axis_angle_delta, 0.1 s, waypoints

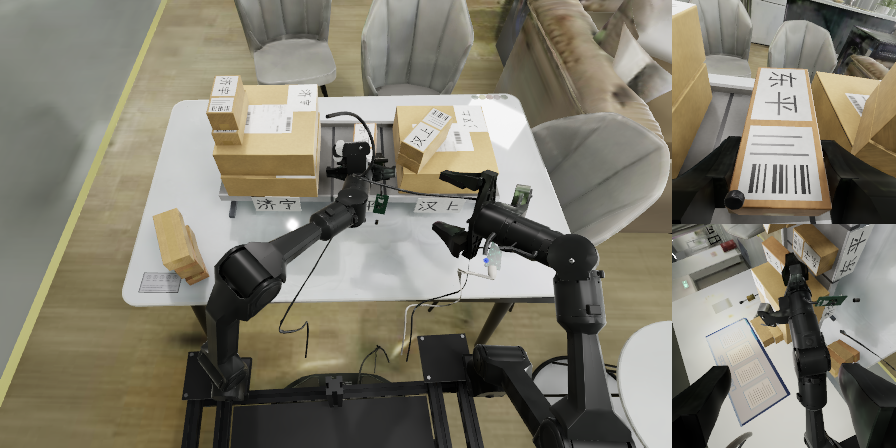R 224 -145 397, 67 66 -35, -49 4 -87, 83. L 456 -23 243, 91 -17 -39, -12 -98 15, 56. Camera -136 49 954, 50 0 -87, -1 -100 -1

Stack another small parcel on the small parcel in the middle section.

right position: 0.5 -0.2 0.2; rotation: 0.51 -0.01 -0.86 1.0; gripper: 8.4
left position: 1.6 1.0 -0.2; rotation: 0.80 -0.60 -0.06 10.0; gripper: 4.5
